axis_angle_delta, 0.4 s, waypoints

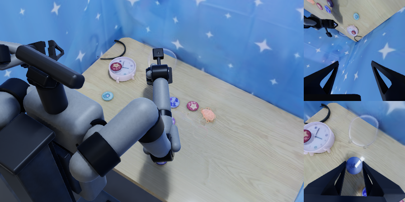R 528 54 63, 49 41 -77, 63 -78 -1, 43. L 197 269 341, 76 3 -65, -37 83 -41, 90. Camera -330 -496 1177, 52 35 -78, 56 -83 0

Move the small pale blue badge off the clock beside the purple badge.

right position: 0.7 -0.8 -0.8; rotation: -0.10 -0.94 -0.34 0.7; gripper: 0.0
